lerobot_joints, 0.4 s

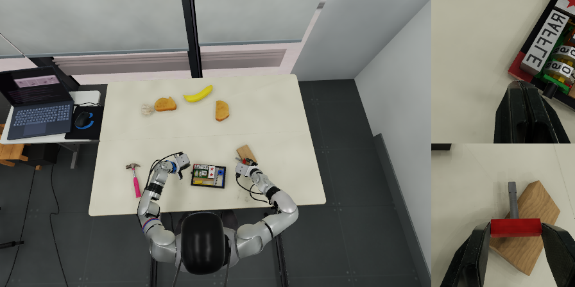R joints -47 -70 73 4 32 12 4, 341 -200 50, 66 28 -70, 74 -40 54, 44. L joints -50 35 -36 28 -12 26 -56, 349 83 57, 25 -62 -74, -93 -37 0, 0. Camera 68 -35 1104, 35 -2 -94, -7 -100 0
{"right_j1.pos": -47.4, "right_j2.pos": -70.1, "right_j3.pos": 72.9, "right_j4.pos": 4.4, "right_j5.pos": 31.6, "right_j6.pos": 11.6, "right_j7.pos": 4.4, "right_grip.pos": 54, "left_j1.pos": -49.7, "left_j2.pos": 35.0, "left_j3.pos": -36.5, "left_j4.pos": 28.2, "left_j5.pos": -12.4, "left_j6.pos": 26.1, "left_j7.pos": -56.0, "left_grip.pos": 0}

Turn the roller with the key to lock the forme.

{"right_j1.pos": -38.7, "right_j2.pos": -71.5, "right_j3.pos": 69.1, "right_j4.pos": 9.0, "right_j5.pos": 45.2, "right_j6.pos": -3.0, "right_j7.pos": 12.6, "right_grip.pos": 39, "left_j1.pos": -49.7, "left_j2.pos": 35.0, "left_j3.pos": -36.5, "left_j4.pos": 28.2, "left_j5.pos": -12.4, "left_j6.pos": 26.1, "left_j7.pos": -56.0, "left_grip.pos": 0}
